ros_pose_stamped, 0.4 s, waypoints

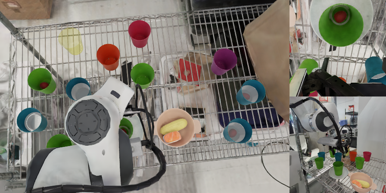R 682 86 121, 23 2 -97, -12 99 0, 89. Camera 531 -2 855, 25 -2 -97, -8 -100 0
pose: {position: {x: 0.6819, y: 0.0865, z: 0.1208}, orientation: {x: -0.059, y: 0.991, z: 0.005, w: 0.117}}
gripper: {position: 0.0886}

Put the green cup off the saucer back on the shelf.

pose: {position: {x: 0.6491, y: 0.0671, z: 0.1291}, orientation: {x: -0.054, y: 0.991, z: 0.007, w: 0.121}}
